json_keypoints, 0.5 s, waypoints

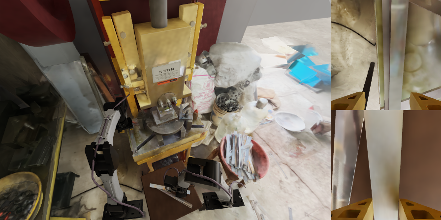R 80 -64 591, -2 -5 -100, 97 -26 0, 21. L 407 253 879, 8 -1 -100, 25 -97 3, 38. Camera -64 29 1603, 64 -4 -77, -9 -100 -3
{"right": {"points": [81.9, -57.8, 710.3, 60.3, -58.9, 590.6, 99.7, -69.3, 590.5]}, "left": {"points": [396.7, 253.7, 998.7, 413.8, 224.7, 879.9, 399.4, 281.1, 878.3]}}

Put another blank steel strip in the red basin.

{"right": {"points": [81.9, -60.4, 766.5, 72.0, -58.1, 646.5, 92.2, -63.4, 646.5]}, "left": {"points": [398.2, 253.6, 998.5, 413.5, 224.3, 879.5, 399.3, 280.8, 878.0]}}
